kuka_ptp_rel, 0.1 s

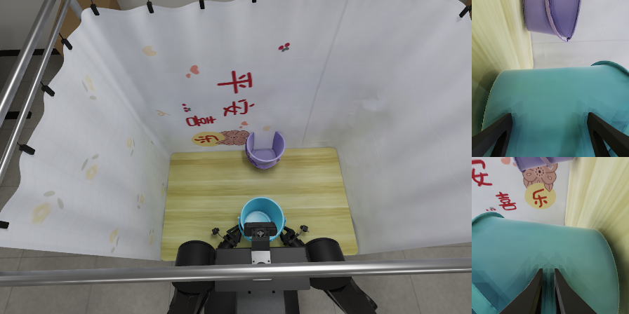R joints 30 30 30 -87 -105 44 9, 184 -137 79, 78 63 4, -1 7 -100, 11. L joints -32 -14 -24 89 93 -37 -12, 183 56 80, 79 -61 4, 1 8 100, 72. Camera -2 56 1345, 41 1 -91, -2 -100 -2

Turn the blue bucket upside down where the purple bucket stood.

R: PTP_REL {A1 -0.28, A2 0.48, A3 -0.01, A4 -0.23, A5 0.09, A6 0.60, A7 0.96}
R: GRIP(10.7)
L: PTP_REL {A1 -0.19, A2 0.22, A3 0.12, A4 0.12, A5 -0.92, A6 -1.24, A7 0.66}
L: GRIP(71.6)
